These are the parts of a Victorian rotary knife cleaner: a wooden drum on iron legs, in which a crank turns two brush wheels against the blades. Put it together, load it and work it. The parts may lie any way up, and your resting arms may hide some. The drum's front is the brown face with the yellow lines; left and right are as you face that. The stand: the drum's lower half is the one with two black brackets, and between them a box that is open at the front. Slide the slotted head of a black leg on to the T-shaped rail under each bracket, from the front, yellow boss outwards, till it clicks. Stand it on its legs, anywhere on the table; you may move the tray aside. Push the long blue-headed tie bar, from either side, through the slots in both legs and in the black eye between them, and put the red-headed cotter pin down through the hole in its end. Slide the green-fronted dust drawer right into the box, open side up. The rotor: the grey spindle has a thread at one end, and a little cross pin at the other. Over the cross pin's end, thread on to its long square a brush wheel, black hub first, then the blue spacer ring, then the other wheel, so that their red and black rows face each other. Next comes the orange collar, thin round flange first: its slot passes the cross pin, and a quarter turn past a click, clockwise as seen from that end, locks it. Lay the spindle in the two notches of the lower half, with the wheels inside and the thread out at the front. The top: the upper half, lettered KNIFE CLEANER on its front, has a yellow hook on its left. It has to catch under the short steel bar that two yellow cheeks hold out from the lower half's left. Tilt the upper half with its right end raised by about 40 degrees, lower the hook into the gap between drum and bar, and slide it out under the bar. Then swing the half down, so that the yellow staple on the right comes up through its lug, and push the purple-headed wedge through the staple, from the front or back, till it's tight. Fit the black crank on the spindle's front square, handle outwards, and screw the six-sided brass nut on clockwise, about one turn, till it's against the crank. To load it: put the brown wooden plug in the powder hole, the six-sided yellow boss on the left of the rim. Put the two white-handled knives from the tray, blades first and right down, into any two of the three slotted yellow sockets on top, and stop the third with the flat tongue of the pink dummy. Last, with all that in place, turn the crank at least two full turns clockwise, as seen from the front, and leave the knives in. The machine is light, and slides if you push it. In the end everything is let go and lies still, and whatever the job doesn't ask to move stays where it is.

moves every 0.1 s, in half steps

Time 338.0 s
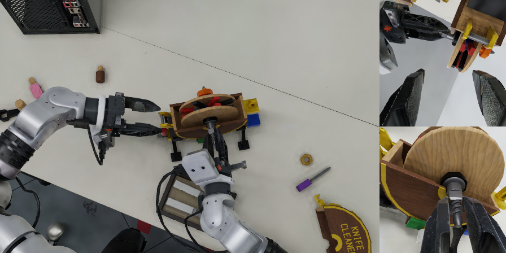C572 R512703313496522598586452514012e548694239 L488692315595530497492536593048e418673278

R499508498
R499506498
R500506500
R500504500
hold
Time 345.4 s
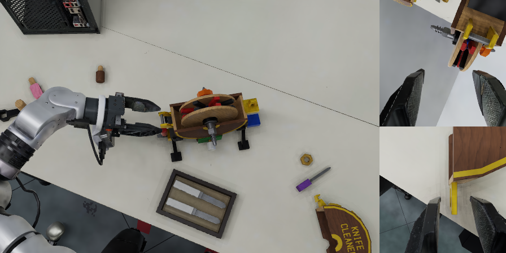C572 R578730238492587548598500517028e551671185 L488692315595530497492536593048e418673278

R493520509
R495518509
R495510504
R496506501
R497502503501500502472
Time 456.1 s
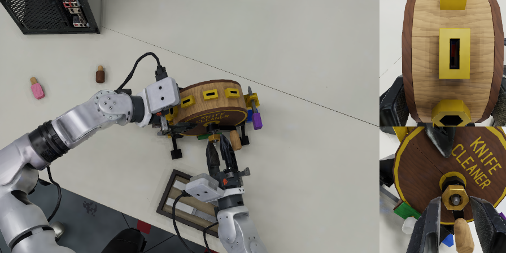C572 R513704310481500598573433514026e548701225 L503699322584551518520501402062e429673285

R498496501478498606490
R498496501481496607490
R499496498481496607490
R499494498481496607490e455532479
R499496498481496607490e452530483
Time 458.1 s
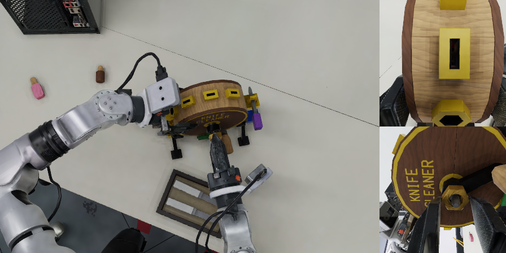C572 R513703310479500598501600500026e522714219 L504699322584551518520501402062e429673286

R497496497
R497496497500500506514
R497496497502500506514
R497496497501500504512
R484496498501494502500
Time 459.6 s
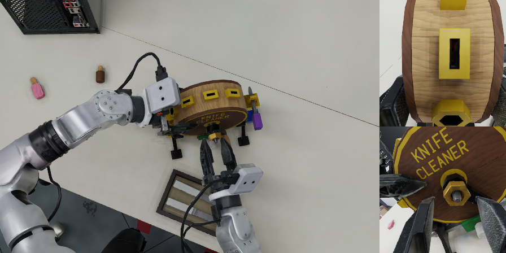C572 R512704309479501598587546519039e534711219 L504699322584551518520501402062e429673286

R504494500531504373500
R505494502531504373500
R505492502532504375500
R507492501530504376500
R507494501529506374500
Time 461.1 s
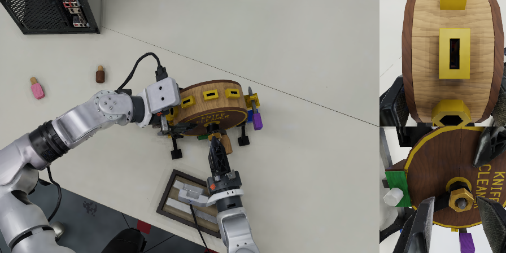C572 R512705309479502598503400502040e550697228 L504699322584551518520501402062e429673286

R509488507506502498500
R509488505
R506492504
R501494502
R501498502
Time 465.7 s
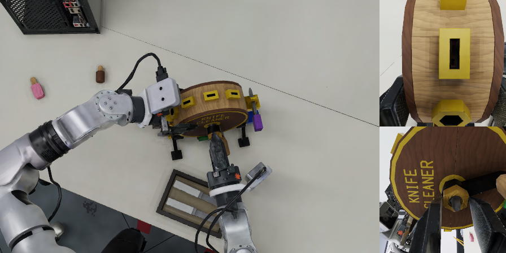C572 R513703311479500598501600501024e518715221 L504699321584551517519501402062e429674286

hold
R499498498501502504517
R499498498501502504517
R497498497501500504513
R480494497503492501500
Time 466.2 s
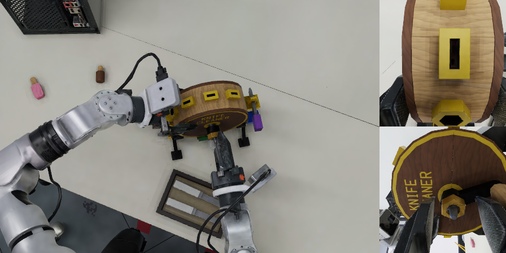C572 R515704311483500598500600500039e518715220 L504699321584551517519501402062e429674285

R482494499503494501500
R487496499
R494498500
R497500499510500455500
R499500498517502409500
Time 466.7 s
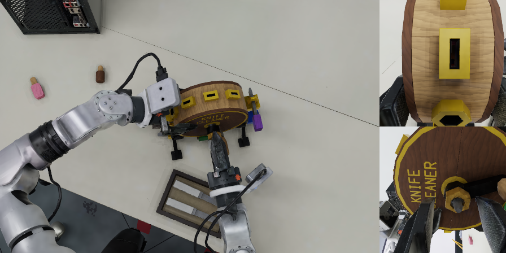C572 R513703311480498598513599504039e520714220 L504699321584551517519501402062e429674285

R499502498524504376500
R498498501526504373500
R501496502527504375500
R503496501527504375500
R504496500529504374500
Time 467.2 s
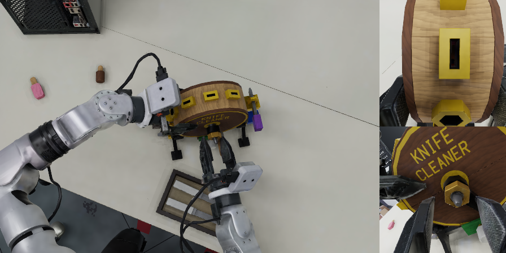C572 R512704310478501598582554518039e530712219 L504699321584551517519501402062e429674285

R505494502531506373500
R505492502531504373500
R507494501531506373500
R509494501532506375500
R510494503530506376500
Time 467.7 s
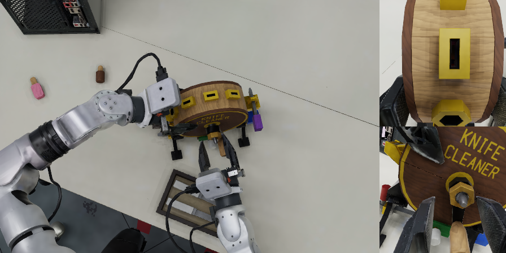C572 R512705310478501598585452520039e542706222 L504699321584551517519501402062e429674285

R510492504529506374500
R512490504531506373500
R512490504531504373500e525472520
R512490504532504375500e519474520
R510488504523504418500
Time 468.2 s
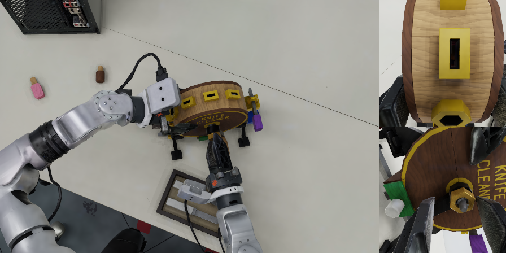C572 R512705310478502598513401505039e548700227 L504699321584551517519501402062e429674285

R512488504514504460500
R516488507510506487500
R516486507508506493500
R516486509506506493500
R514486507507504495500
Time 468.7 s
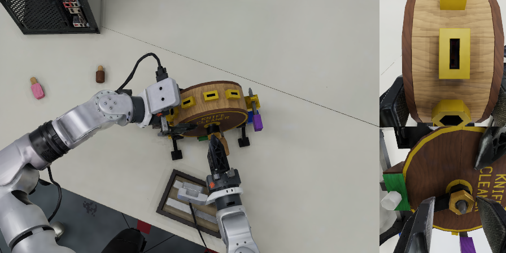C572 R512705309478502598503400503039e549699228 L504699321584551517519501402062e429674285

R514488507506504498500
R511488506506502498500
R505492502
R501496502
R500496500
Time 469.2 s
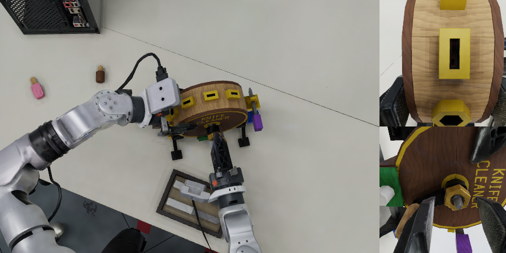C572 R513704310480500598502400501039e549699228 L504699321584551517519501402062e429674285

hold
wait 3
R500498500496500521500
R501496502493502542500
R501500502492502538460
R498502501495500519460
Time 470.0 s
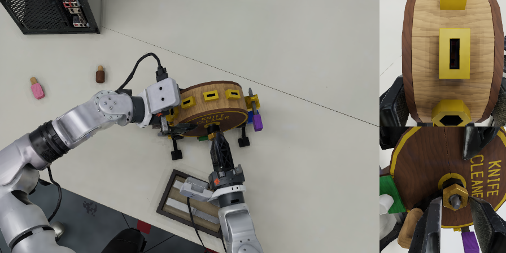C572 R514703311481499598516401503024e548700227 L504699321584551517519501402062e429674285

R498502501498500505476
R498500501500500504477
R498500501500500504477
hold
R498500501495500530490
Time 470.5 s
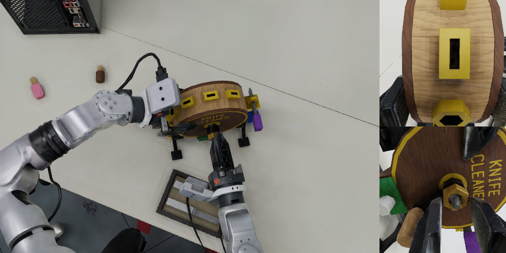C572 R514703311481500598519402504024e548700227 L504699321584551517519501402062e429674285

R498500501488498556490
R500500500485498575490
R500498500484498578490
R500498500485498580490
R497498499485498580490
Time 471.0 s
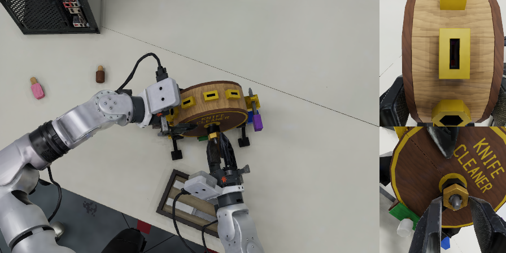C572 R513704311481500598568428513024e543705224 L504699321584551517519501402062e429674285

R497498499485496580490
R497498499486496579490
R497498499486496579490
R499498496485498580490
R499496496485496580490
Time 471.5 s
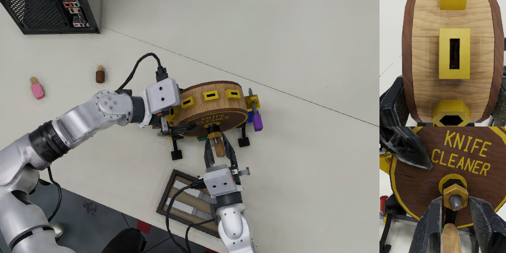C572 R513704311481500598595475519024e537709221 L504699321584551517519501402062e429674285

R499496496485496580490
R499498496486498579490
R499498496487498581490
R499496496487498581490
R499496496485496581490
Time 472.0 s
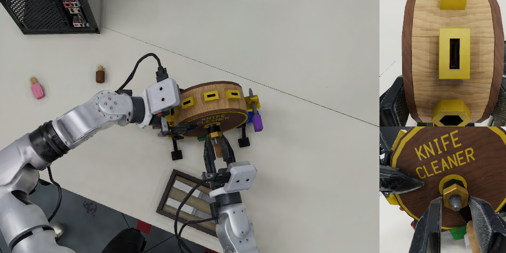C572 R513704311480500598592535518024e529713220 L504699321584551517519501402062e429674285

R499496496485496580490
R499496496485498581490e458510497
R498496494485498581490e456508498
R499496496487498581490
R499496496486498579490
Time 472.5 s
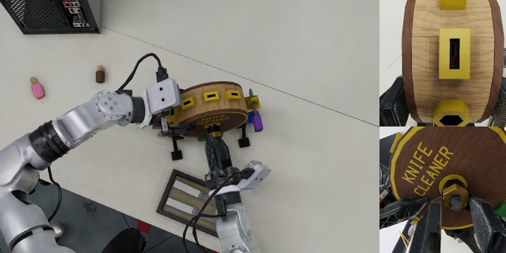C572 R513704311480501598555583511024e520714221 L504699321584551516519501402062e429674285

R499496496491500553490e486502497 Le500502500
R499496496498500527490e504500494 Le500502500
R499496496495498536490
R497496499496500534490e500500496 Le500500500
R499496498498500522490e507500495 Le500500500
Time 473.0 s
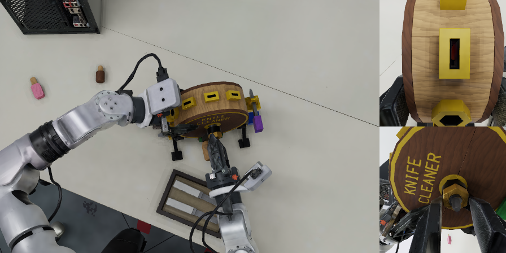C572 R513703311479501598526596505024e519715221 L504699321584551516518501402062e429674286

R497496499495500536490
R497496499496500534490e499500496 Le500500500
R499498498499500524490e506500493 Le500500500
R497496499495500536490
R497496499496500534490
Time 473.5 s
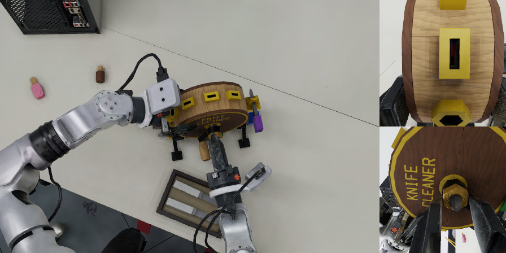C572 R513703311479501598507600501024e519715220 L504699321584551516518501402062e429674286

R499498498499502524490
R499496498501500508490
R499496498502502506490
hold
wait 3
R499498498501500504517
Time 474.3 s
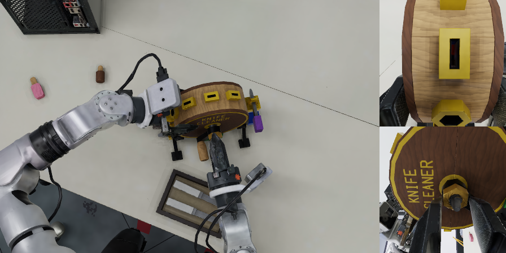C572 R513703311479500598501600500025e518715220 L504699321584551516518501402062e429674286

R499498498501502504517
R495498498501500504513
R479496496501492504500
R480494497503492501500
R487496499
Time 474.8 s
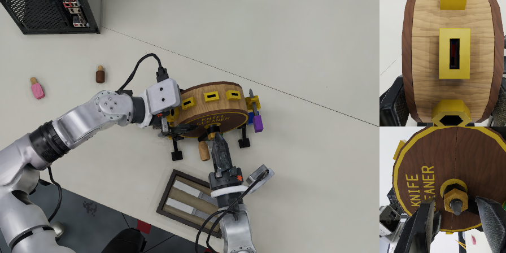C572 R514703310481499598499600501039e519715220 L504699321584551516518501402062e429674286

R494500500
R497500499510500455500
R499502498517502409500
R499502498524504378500
R498498501527504375500
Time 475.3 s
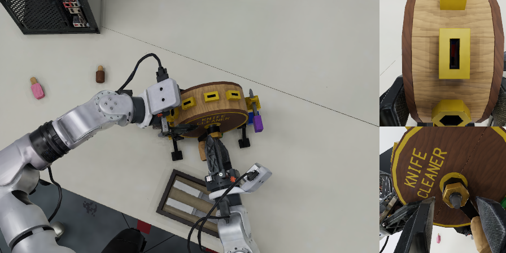C572 R513704310479500598548587511039e525714219 L504699321584551516518501402062e429674286

R501498502527506375500
R503496503529506374500
R505494502529504374500
R507494501529504374500
R507494501529504374500
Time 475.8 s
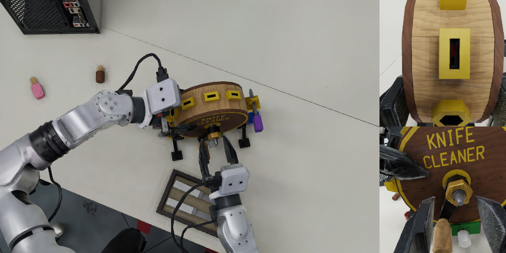C572 R512705310478501598597509522039e535710220 L504699321584551516518501402062e429674286

R507492501531506373500
R507490501531506373500
R508492503531506373500
R508492503531504373500
R508492503531504373500
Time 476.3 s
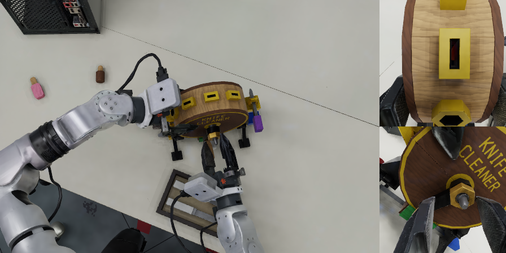C572 R512705310479502598568428516039e545704224 L504699321584551516518501402062e429674286

R510490503532504375500e523474521
R512490504532506375500e520474522
R512488504523506418500
R512488504514506460500
R515486505508506488500
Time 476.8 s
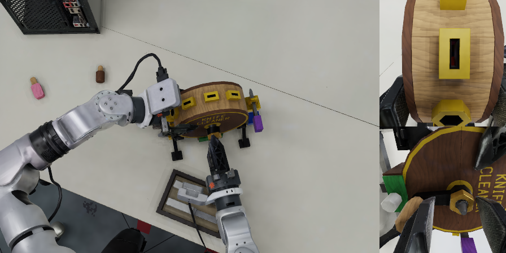C572 R511705309479502598504400503039e549699228 L504699321584551516518501402062e429674286

R513486506506504493500
R514486507505504496500
R514486507507504495500
R514486507505504496500
R511488506506502498500
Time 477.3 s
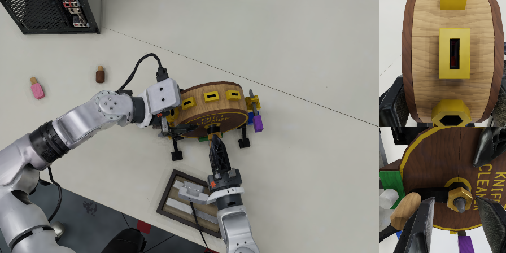C572 R513704310480501598502400501039e549699228 L504699321584551516518501402062e429674286

R506492504
R503496501
hold
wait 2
R501498502498500505500
R501496504497502510500
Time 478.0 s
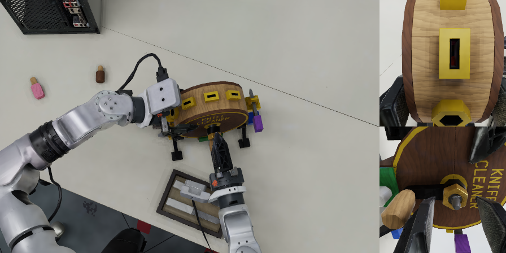C572 R514703310481499598502400500039e549699228 L504699321584551516518501402062e429674286

R501498504497502508460
R496500501498500505460
R496502500497500503476
R496500500499500503477
R496500500499500503477
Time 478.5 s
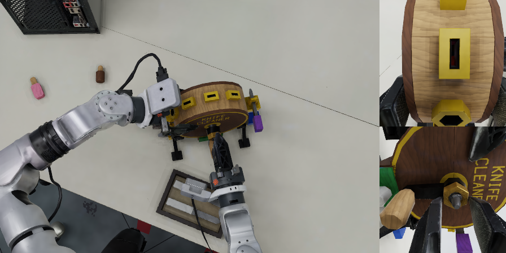C572 R514703311481500598504400501024e549699228 L504699321584551516519501402062e429674286

R496500500499498503477
R496500500494498533490
R497500499488498561490
R497498499486498579490
R497496499485498581490
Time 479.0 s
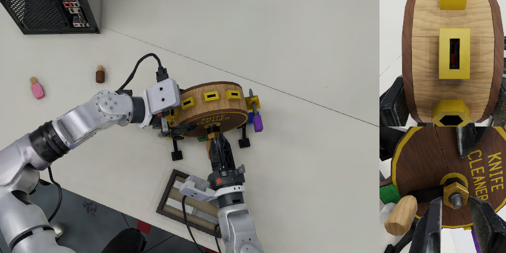C572 R514704310482501598537408508024e547702226 L504699321584551516519501402062e429674286

R497496499486498583490
R497496499486498583490
R497496499486496583490
R497494499486496583490
R497494499486496583490
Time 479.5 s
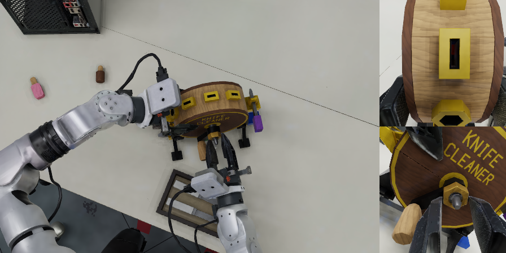C572 R514704311481501598581443516024e542706222 L504699321584551516519501402062e429674286

R497494499487498585490
R499496498487498585490
R499496496487498585490
R499494496486496583490
R499494498486498583490
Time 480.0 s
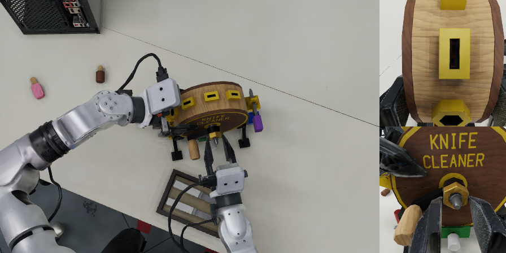C572 R513704310481501598598504519024e534711220 L504699321584551516518501402062e429674286

R499494498486498583490e457516494
R499496496487498585490
R499494496486498583490
R499494498486498583490
R499494498484498584490
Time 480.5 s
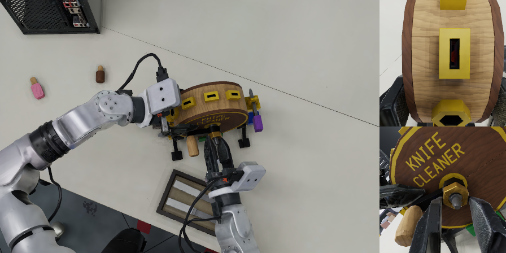C572 R513704310480501598572568514024e524714220 L504699321584551516519501402062e429674286

R501496497485498586490
R500500500500500500490
R500500500500500500490
hold
R499500498499502513490
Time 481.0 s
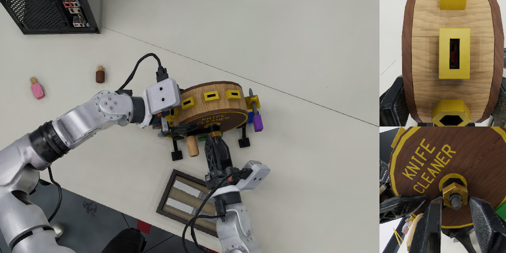C572 R513704311479501598560579512024e522714220 L504699321584551517519501402062e429674285

hold
hold
R499500498500502504517
R499500498499502503517
R500500485499500503513
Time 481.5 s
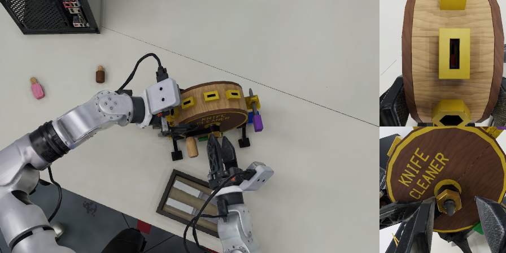C572 R515704310483501599559580509038e522714219 L504699321584551517519501402062e429674285

R489500468500494500500
R492498458500494500500
R492494458502494499500
R492492460502492499500
R497494460502494499500
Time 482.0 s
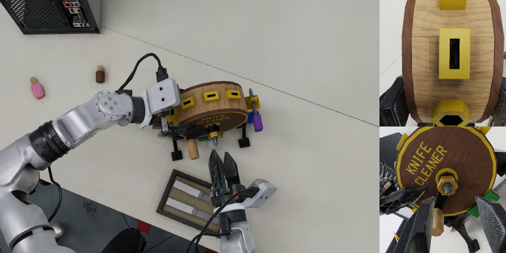C572 R516704302482502598559580509039e522714211 L504699321584551517519501402062e429674285

R496496458
R496496458
R493494473
R493494488
R490498497
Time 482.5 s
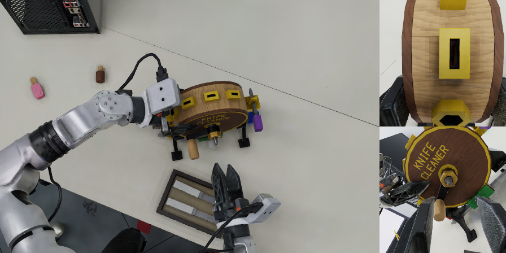C572 R517703296482501598559580510039e522713205 L504699321584551517519501402062e429674285

R490502497
R490502497
R490502497
R492502497
R493500499
R496500500
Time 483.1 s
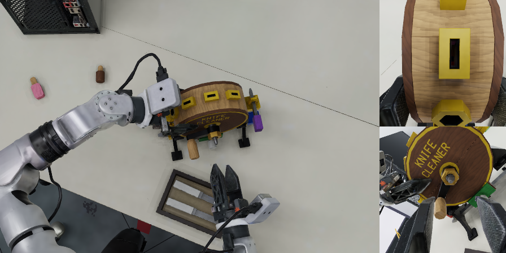C572 R516703296480501598559580511039e522713205 L504699321584551517519501402062e429674285

hold
hold
hold
L500500500500502500516
L502500499500502500516
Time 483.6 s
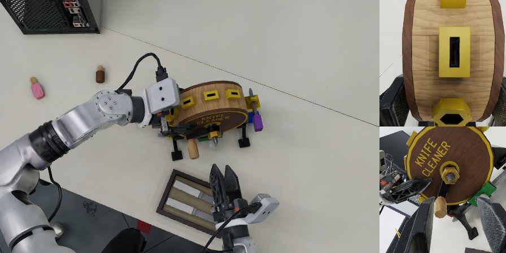C572 R516704296480501598559580511039e522713205 L503700322584552518520502402069e428674285

L490492496499502498513
L487482484499506496500
L477474481499504496500
L477468481500504494500
L477470481500506494500
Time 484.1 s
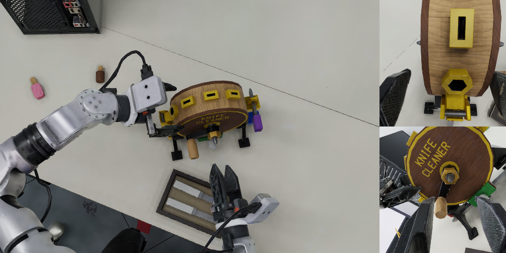C572 R516703296480501598559580511039e522713205 L496697322582553520522502402077e424671283

L479470480500506494500
L493476483500506494500
L505482485498506494500
L516490485497508493500
L514492486498508494500
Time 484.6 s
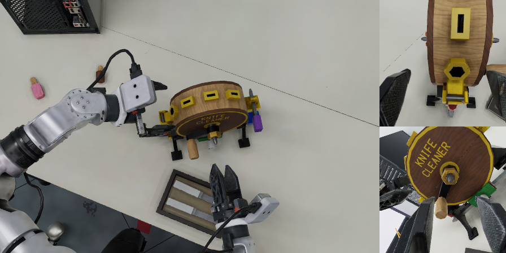C572 R516703296480501598559580511039e522713205 L492695321582553520522503403077e421669281

L514492488498508494500
L513492488498506494500
L510492492500504496500
L507494495
L505498496
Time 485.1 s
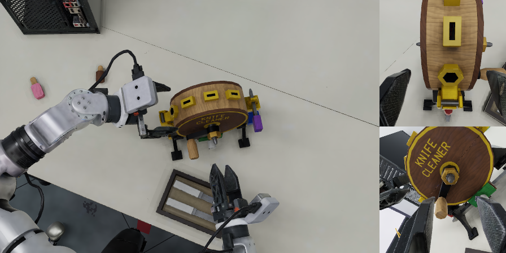C572 R516703296480501598559580511039e522713205 L494694320584551518520502402077e421669281

hold
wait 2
L463492536502482495491
L427484575504462490491
L406486598507444486486
L410492599509438484490
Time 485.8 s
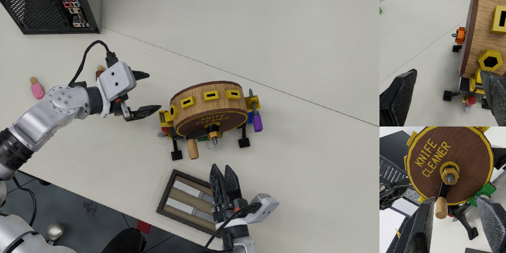C572 R516703296480501598559580511039e522713205 L483693331580547537541502409062e418669277

L423508583505436485486
L432518573504436488490
L427528560503436490486
L419534550501434493490
L418544533499436496495
